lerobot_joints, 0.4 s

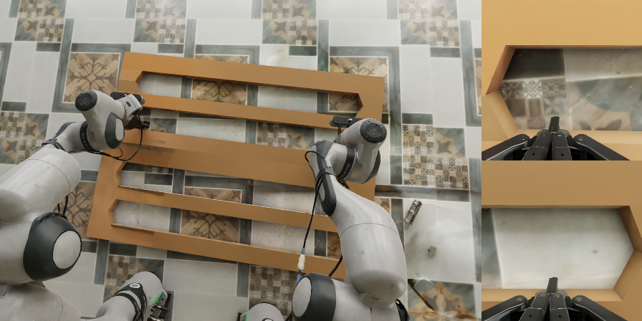R joints -19 50 10 -87 -12 136 -9, 699 -377 26, 2 -2 -100, 8 -100 2, 0. L joints 17 42 0 -102 0 146 12, 635 433 22, 4 1 -100, 8 -100 0, 0. Camera 477 -104 1003, 11 9 -99, 22 -97 -6
{"right_j1.pos": -19.0, "right_j2.pos": 49.6, "right_j3.pos": 9.9, "right_j4.pos": -86.7, "right_j5.pos": -12.4, "right_j6.pos": 136.3, "right_j7.pos": -8.9, "right_grip.pos": 0, "left_j1.pos": 17.1, "left_j2.pos": 42.0, "left_j3.pos": 0.1, "left_j4.pos": -101.8, "left_j5.pos": -0.5, "left_j6.pos": 145.6, "left_j7.pos": 12.1, "left_grip.pos": 0}

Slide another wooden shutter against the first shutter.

{"right_j1.pos": -19.1, "right_j2.pos": 52.2, "right_j3.pos": 10.3, "right_j4.pos": -81.7, "right_j5.pos": -11.3, "right_j6.pos": 130.9, "right_j7.pos": -9.7, "right_grip.pos": 0, "left_j1.pos": 16.8, "left_j2.pos": 41.7, "left_j3.pos": 0.2, "left_j4.pos": -100.9, "left_j5.pos": 0.1, "left_j6.pos": 142.3, "left_j7.pos": 12.4, "left_grip.pos": 0}
